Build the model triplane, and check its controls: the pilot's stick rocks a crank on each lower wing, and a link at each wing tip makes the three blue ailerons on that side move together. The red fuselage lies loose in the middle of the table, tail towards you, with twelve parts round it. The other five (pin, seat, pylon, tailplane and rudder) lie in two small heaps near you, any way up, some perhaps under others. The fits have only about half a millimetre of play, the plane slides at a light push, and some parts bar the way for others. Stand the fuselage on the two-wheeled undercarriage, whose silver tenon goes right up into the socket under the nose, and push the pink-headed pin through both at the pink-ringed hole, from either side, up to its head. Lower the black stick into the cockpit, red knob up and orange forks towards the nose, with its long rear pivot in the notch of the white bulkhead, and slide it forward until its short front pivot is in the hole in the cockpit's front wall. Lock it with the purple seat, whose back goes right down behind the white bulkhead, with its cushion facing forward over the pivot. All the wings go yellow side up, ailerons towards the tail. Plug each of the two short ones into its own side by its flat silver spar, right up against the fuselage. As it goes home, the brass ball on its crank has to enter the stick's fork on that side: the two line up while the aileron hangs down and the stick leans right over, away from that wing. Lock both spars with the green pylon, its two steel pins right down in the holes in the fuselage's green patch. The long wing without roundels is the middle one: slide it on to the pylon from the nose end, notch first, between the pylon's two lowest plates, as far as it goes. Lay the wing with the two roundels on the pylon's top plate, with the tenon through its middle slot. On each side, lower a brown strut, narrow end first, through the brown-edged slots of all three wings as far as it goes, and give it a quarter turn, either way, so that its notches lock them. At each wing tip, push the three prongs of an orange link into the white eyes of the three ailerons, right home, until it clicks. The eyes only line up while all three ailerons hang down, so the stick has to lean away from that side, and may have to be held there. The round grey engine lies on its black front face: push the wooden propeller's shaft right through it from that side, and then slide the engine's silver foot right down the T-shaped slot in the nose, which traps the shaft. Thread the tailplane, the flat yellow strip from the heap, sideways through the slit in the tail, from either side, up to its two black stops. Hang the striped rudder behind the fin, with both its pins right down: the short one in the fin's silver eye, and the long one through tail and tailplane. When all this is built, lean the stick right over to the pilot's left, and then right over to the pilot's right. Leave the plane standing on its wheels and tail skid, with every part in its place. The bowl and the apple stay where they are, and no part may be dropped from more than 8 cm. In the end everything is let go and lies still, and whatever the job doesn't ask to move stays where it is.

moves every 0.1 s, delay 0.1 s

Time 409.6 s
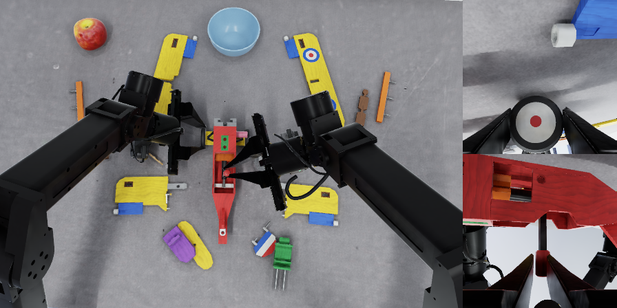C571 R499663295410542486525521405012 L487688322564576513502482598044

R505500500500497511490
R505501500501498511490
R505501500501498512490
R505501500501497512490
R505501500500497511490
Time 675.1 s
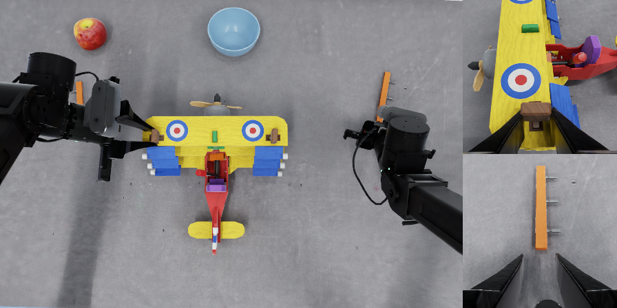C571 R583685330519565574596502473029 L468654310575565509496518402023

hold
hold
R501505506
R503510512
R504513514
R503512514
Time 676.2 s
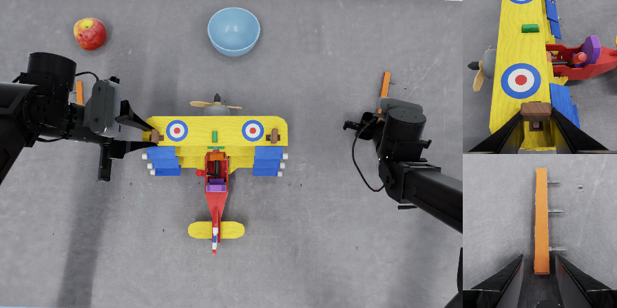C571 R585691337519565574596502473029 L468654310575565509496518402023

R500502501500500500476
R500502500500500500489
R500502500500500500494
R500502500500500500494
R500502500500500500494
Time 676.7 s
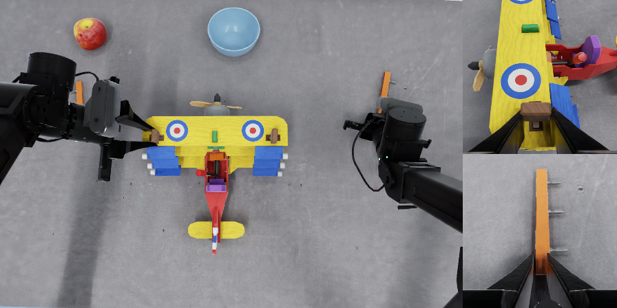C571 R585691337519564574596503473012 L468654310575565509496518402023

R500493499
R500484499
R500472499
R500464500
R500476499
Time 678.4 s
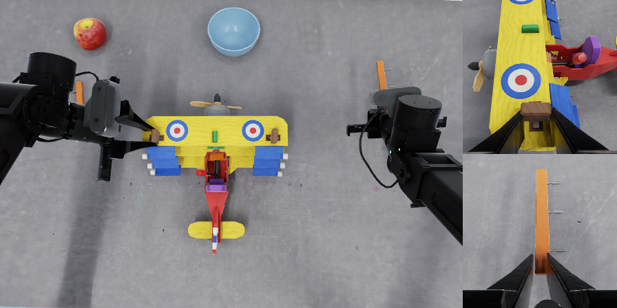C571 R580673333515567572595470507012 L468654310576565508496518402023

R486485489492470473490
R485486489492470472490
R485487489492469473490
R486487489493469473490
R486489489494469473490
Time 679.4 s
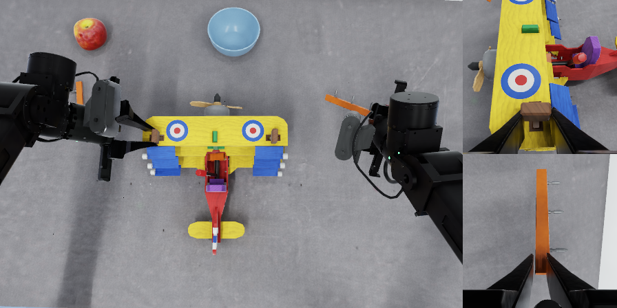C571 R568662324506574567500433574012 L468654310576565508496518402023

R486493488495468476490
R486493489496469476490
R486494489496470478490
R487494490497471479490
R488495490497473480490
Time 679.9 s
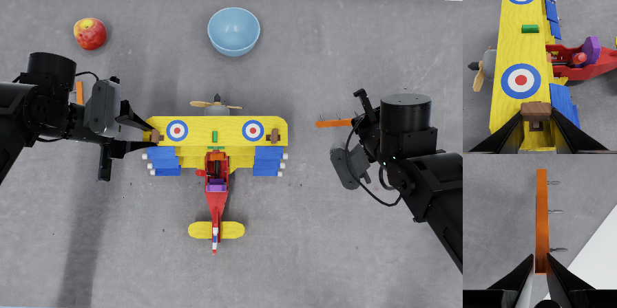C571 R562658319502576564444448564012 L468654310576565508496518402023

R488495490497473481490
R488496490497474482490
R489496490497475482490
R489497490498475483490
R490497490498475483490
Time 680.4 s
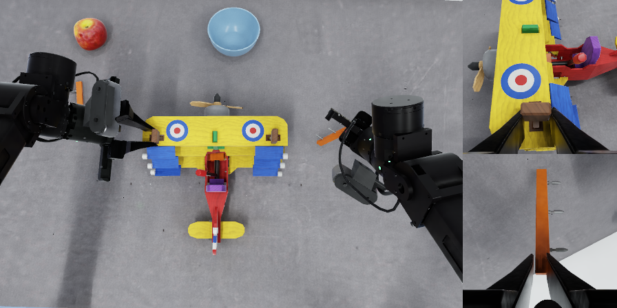C571 R557656316499578562411471536012 L468654310576565508496518402023

R489497490498476483490
R488497489498476483490
R482497484498480486490
R477498479499484489490
R470501474499491494490
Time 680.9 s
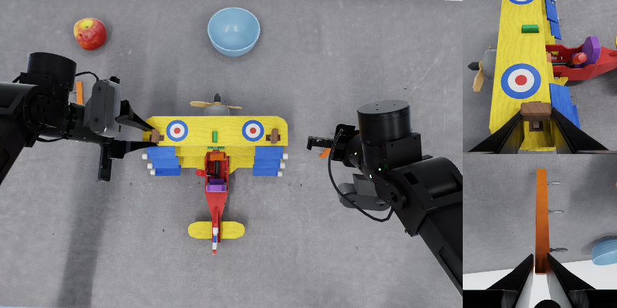C571 R549654311495580560400492503012 L468654310576565508496518402023

R469506472498497497490
R474507479
R482506487
R490504493
R493504495
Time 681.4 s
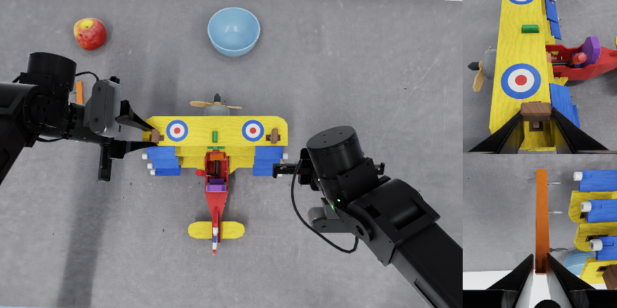C571 R537656303495580560400495499012 L468654310576565508496518402023

R496503496
R497502497
R499502497
R501502498
R501502498
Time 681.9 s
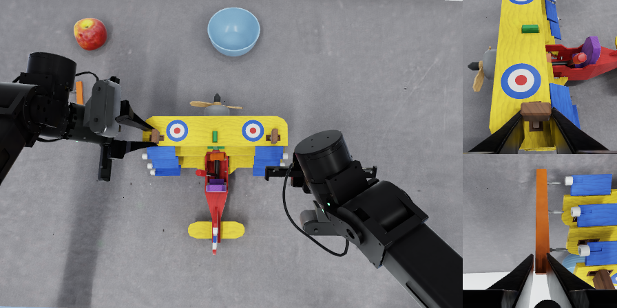C571 R535656302495580559400495500012 L468654310576565508496518402023

R501502498
R501502498
R501501498
hold
hold
hold
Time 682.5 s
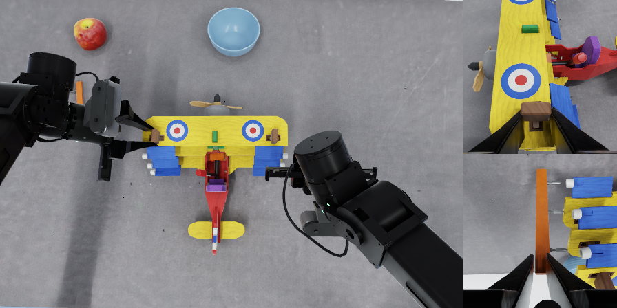C571 R535657302496581559400495500012 L468654310576565508496518402023

hold
R499500500
R498500501499499500490
R498500501
R498500500
R498500500
R497500500
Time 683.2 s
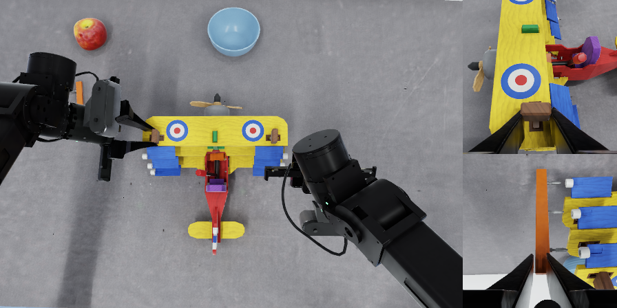C571 R535656302496581558400496500012 L468654310576565508496518402023

R497501500
R497501500
R497500500
R497499500
R497499500
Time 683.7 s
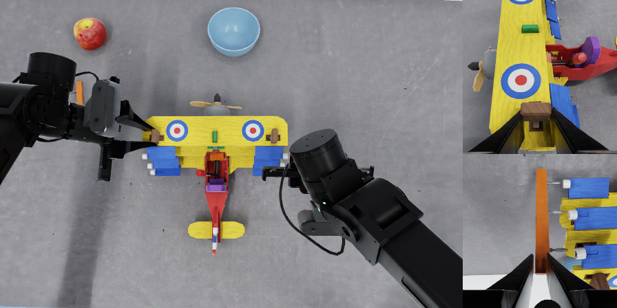C571 R534656302496581558400495500012 L468654310576565508496518402023

R498500500
R498499500
hold
R499499500
R499499500
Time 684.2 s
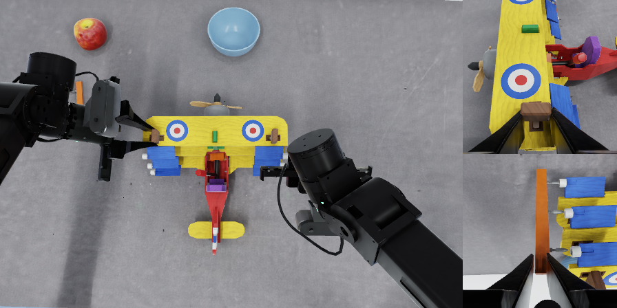C571 R533656302496581558400495499012 L468654310576565508496518402023

R498499500
R498499500
R497500500
R497500501
R497500501
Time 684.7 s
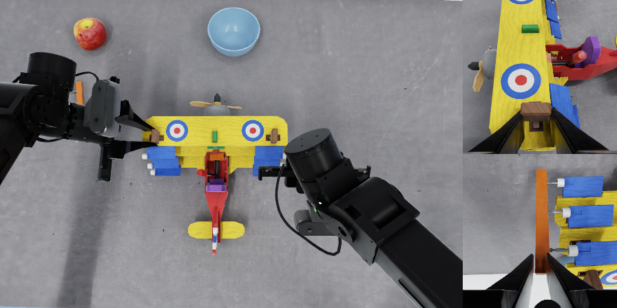C571 R532656302496581558400495500012 L468654310575565508496518402023

R497500500
hold
hold
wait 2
R497500500499499498490
R495500500499499496490
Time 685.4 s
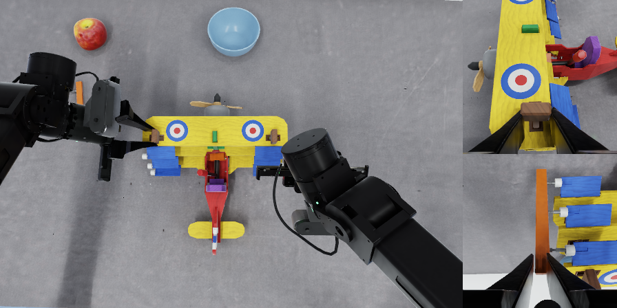C571 R531656302497581558400496499012 L468654310575565508496518402023

R494500500499499495490
R495500500499499496490
R493500500
R492500500
R492500500
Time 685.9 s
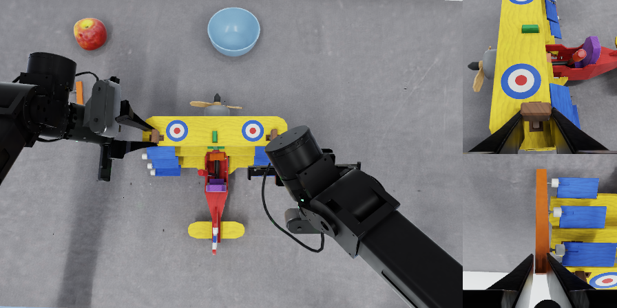C571 R528655302500582557400501498012 L468654310575565508496518402023

R493500499
R494500500
R494500500
R498501500
R501501500
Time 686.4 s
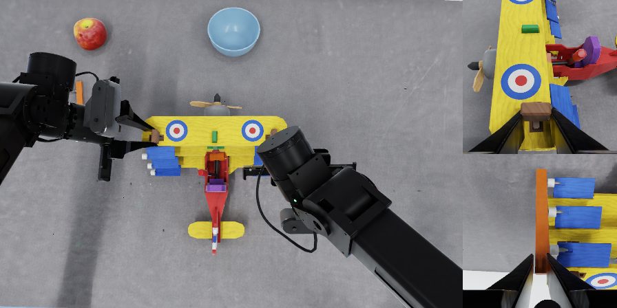C571 R528655302502582557400503499012 L468654310575565508496518402023

hold
hold
hold
hold
hold
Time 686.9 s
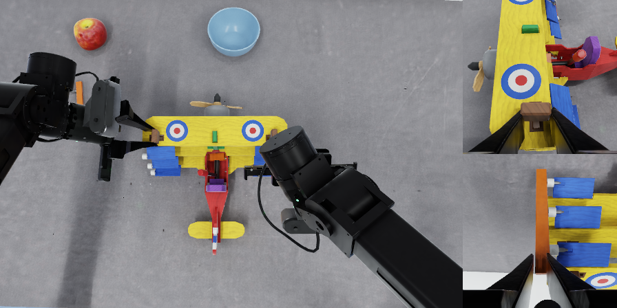C571 R528656302500582557400502498012 L468654310576565508496518402023

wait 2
R500499499
R500496499
R500495499
R500494498
R500493499
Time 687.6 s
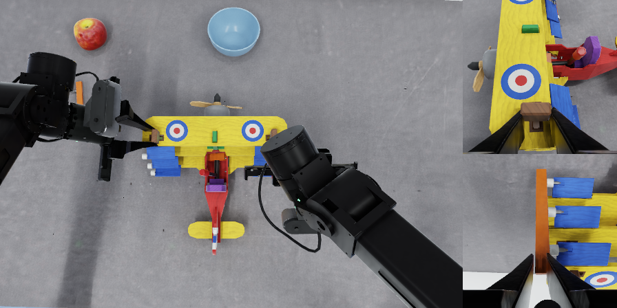C571 R528655302500582557400501498012 L468654310575565508496518402023

R500492500
R500492501
R500492501
R500495501
R500497501
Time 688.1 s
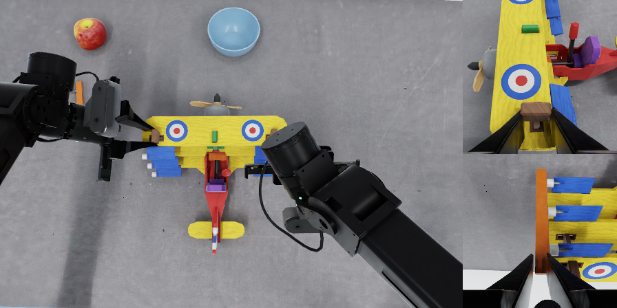C571 R528652302500582557400501498012 L468654310575565508496518402023

R500498501
R500498501
R500498501
R500498501
hold
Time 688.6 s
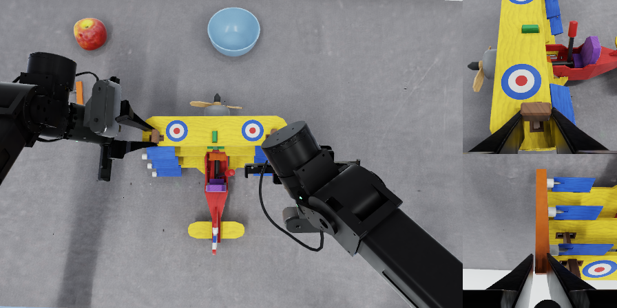C571 R528652302500582557400501498012 L468654310575565508496518402023

hold
hold
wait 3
L500500500500500500514
L500500499500500500514
L500500499500500499510
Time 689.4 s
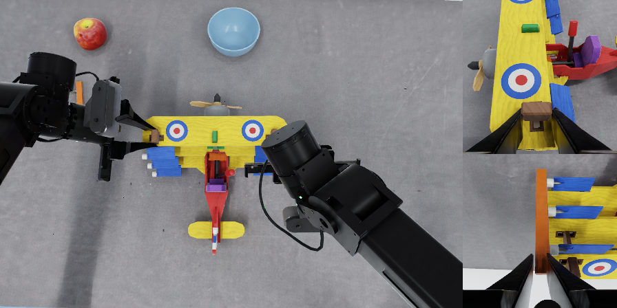C571 R528652302500582557400501498012 L468654310575566508496518402034

hold
L494493499
L488487499
L482485498501497499500
L481487497501494498500
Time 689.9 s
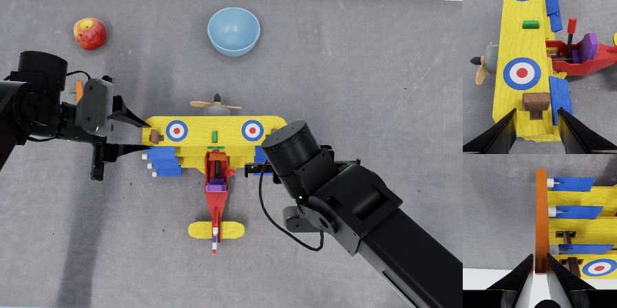C571 R528652302500582557400501498012 L463651310575565510498518402035

L480495498500488497500
L480503499500482495500
L480508503500477495500
L479509507501474494500
L476513510502470494494
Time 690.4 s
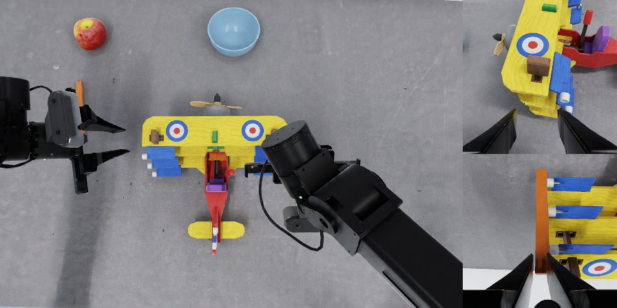C571 R528652302500582557400501498012 L453653308573561532527518405035

L473516511501467494494
L470518514502464494500
L468519515503462494500
L467520516503460494500
L467519517504460493500
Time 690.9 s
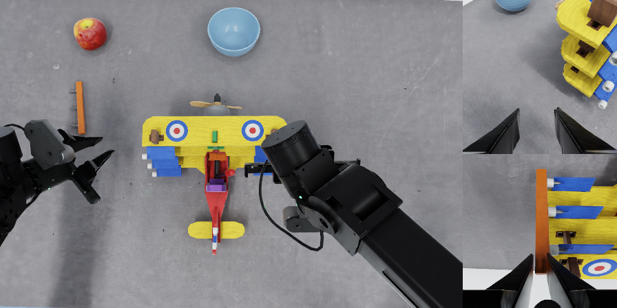C571 R528652302500582557400501498012 L440665310549557566574513434030

L467519518504461493500
L468519517504462493500
L468522517504461494500
L468523518505461494500
L473518516505468495500
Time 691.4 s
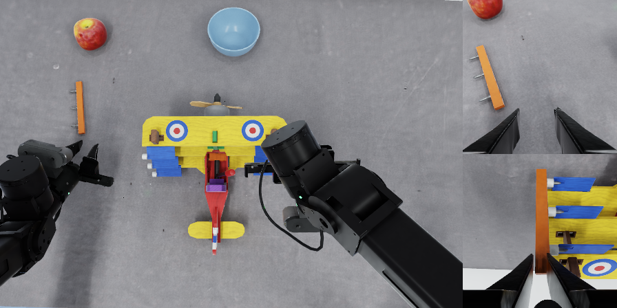C571 R528652302500582557400501498012 L426680316507554584599506488030

L479512513505474496500
L486506510505482497500
L489503508505486498500
L492499506504491498500
L494497505503494499500
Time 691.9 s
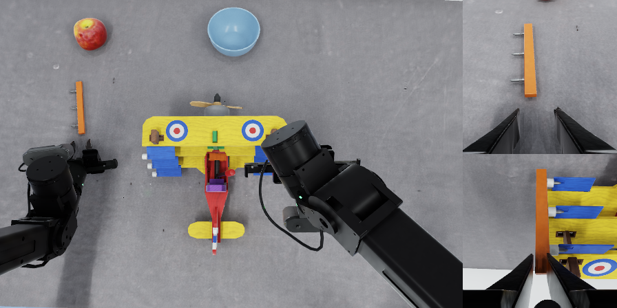C571 R528652302500582557400501498012 L420687320487552584599501515030

L496496504503496500500
L497496503503498500500
L498495502503499500500
L499495502
L499496501
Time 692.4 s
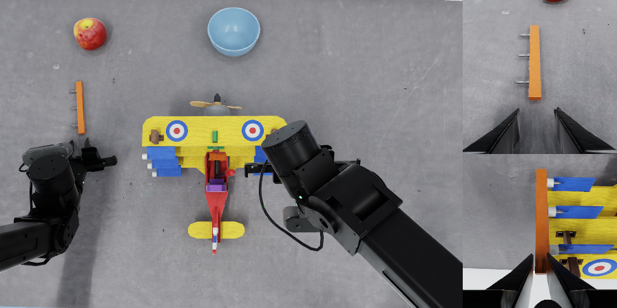C571 R528652302500582557400501498012 L420687320485551585599501517030

L499496501
L499497501
L499498501
hold
hold
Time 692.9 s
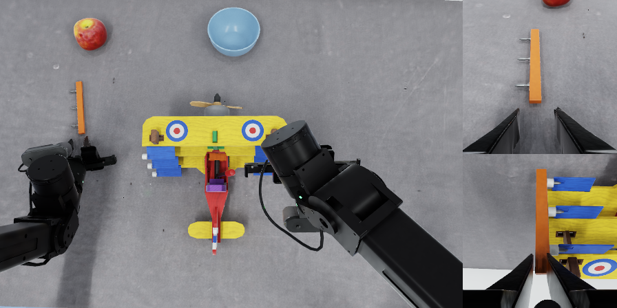C571 R528652302500582557400501498012 L419686321485550585598500517030

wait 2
L498504507
L497508514
L497510516
L498508516
L498507514
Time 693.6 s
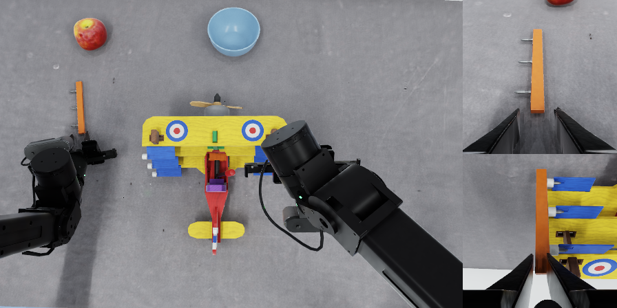C571 R528652302500582557400501498012 L418689326484550585598500519030

L498506512
L499503507
L500501503
L500501501499500500476
L500501501499500500476
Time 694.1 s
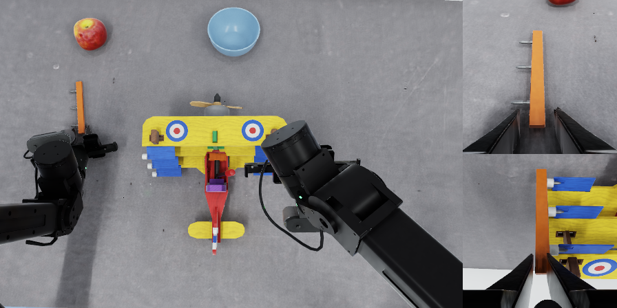C571 R528652302500582557400501498012 L417691329484550585598500519018

L501501500499501500488
L501502499499501500494
L501501500499501500494
L500501500499500500494
L500493499
L500484499
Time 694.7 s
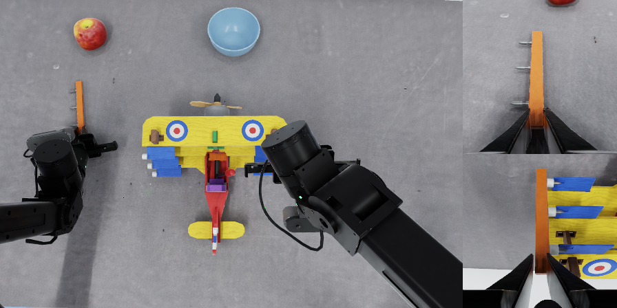C571 R528652302500582557400501498012 L418690329484551585598500519012

L500473500
L500467501
L500479500
L500495499
L500503499
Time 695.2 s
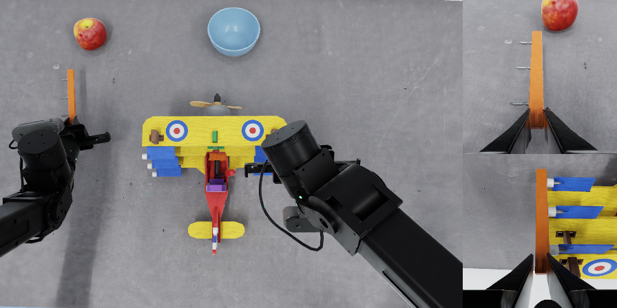C571 R528652302500582557400501498012 L417679329484550585598500519012

hold
hold
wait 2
L501493495497507509490
L503487490493513517490
L504484487490519524490
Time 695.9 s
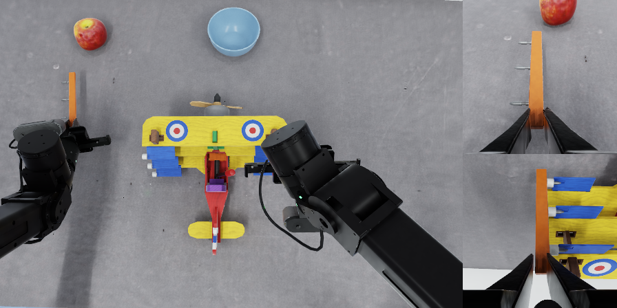C571 R528652302500582557400501498012 L418676328485552584599510512012

L506486485487523527490
L508487485487526529490
L509487485487527529490
L511489485488528529490
L512489486488529529490
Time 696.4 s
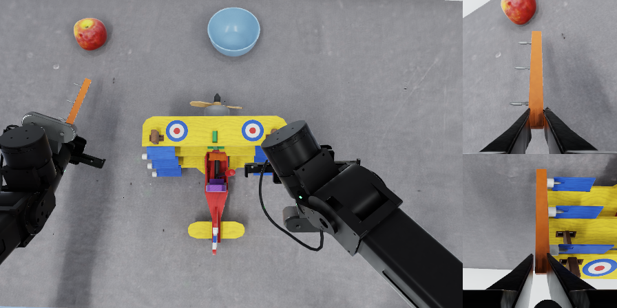C571 R528652302500582557400501498012 L421669321491561578582550471012

L513490487489529528490
L514490487489530527490
L515491487490531527490
L515492487490531526490
L515492487491532525490
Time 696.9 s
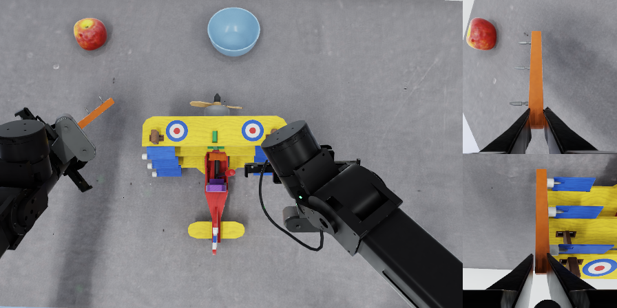C571 R528652302500582557400501498012 L427663316496571571532568434012

L515492487491532524490
L515493488492531523490
L515493488492531522490
L514494488493530520490
L513494488493529519490
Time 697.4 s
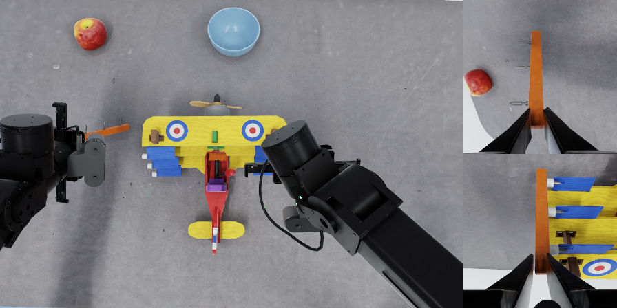C571 R528652302500582557400501498012 L433659311501578562473560425013

L513495488494528518490
L513496488494527517490
L513497489494526516490
L512497490495526515490
L511498490495525514490
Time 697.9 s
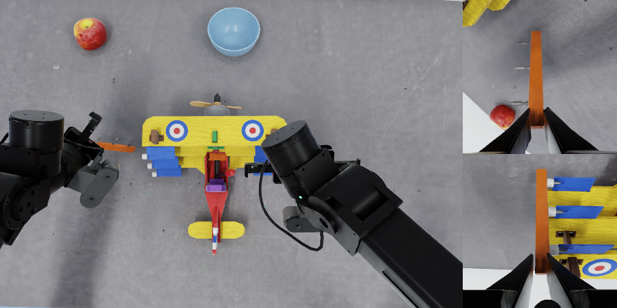C571 R528652302500582557400501498012 L438657307504583555431542442013

L512499490495525514490
L513500491495525513490
L512501492495524513490
L511502492495523512490
L511502492495523511490
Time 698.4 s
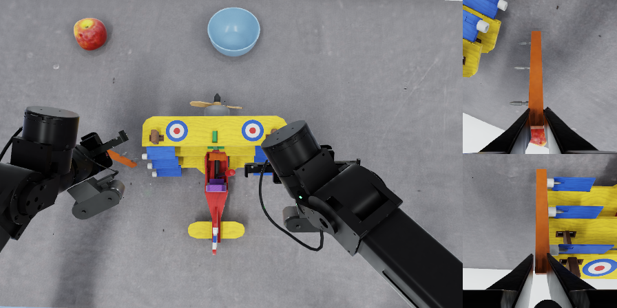C571 R528652302500582557400501498012 L444656304506587549407522471013

L511502493495521510490
L513503493496520509490
L514503494497515507490
L514502495497510505490
L510501496498505503490
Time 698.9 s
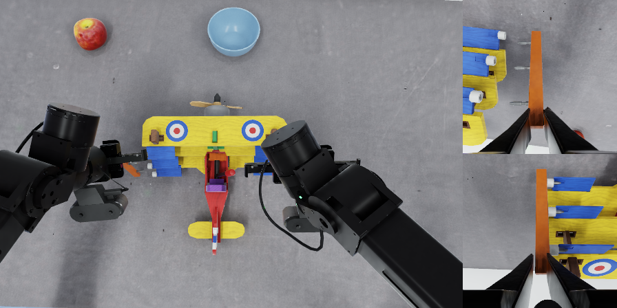C571 R528652302500582557400501498012 L450657303507590544401510496013

L506501496498503502490
L503501497498502502490
L502501497
L500501497
L500501497
